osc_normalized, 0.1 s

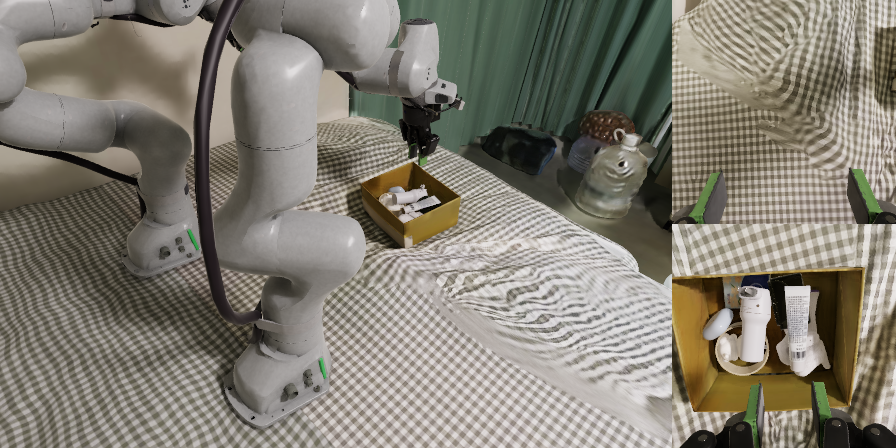R 545 -110 228, 14 -4 -99, -26 -97 0, 38. L 355 310 414, 51 1 -86, -4 -100 -4, 87. Camera -293 -703 808, 53 58 -63, 74 -68 -1

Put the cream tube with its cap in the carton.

[0.000, -0.003, 0.000, 0.000, 0.000, 0.000, 0.13, 0.000, 0.000, 0.000, 0.000, 0.000, 0.000, -0.99]
